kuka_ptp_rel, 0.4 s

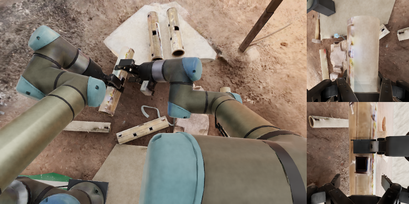R joints 90 -70 126 -162 -32 20, 502 126 134, 16 85 -50, 9 49 87, 87. L joints 79 -86 123 -128 -121 -1, 435 144 124, -8 -49 -87, 14 85 -50, 57. Camera 161 -45 796, 33 5 -94, 8 -100 -2

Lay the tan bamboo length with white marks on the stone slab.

R: PTP_REL {A1 0.67, A2 0.82, A3 -0.47, A4 -0.90, A5 -0.24, A6 0.62}
R: GRIP(43.7)
L: PTP_REL {A1 0.09, A2 -0.07, A3 -0.06, A4 0.08, A5 -0.02, A6 0.07}
L: GRIP(17.5)
